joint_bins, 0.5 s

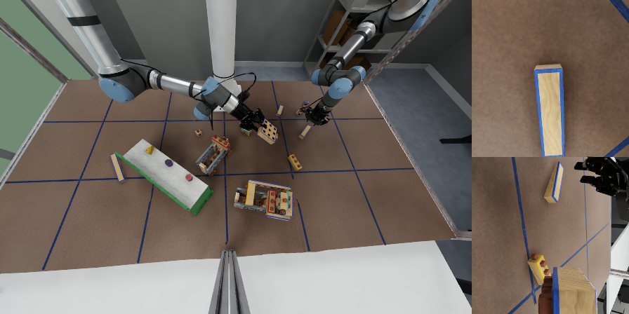R joints 23 -41 80 -29 94 -82, 440 180 229, 31 79 -53, 8 54 84, 44. L joints -42 -77 -117 -100 -121 -5, 302 551 94, -17 15 -97, -71 -70 2, 46. Camera 857 1 809, -41 7 -91, 6 100 5

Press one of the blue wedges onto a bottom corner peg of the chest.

128 128 128 128 128 128 11 129 131 129 126 128 125 136
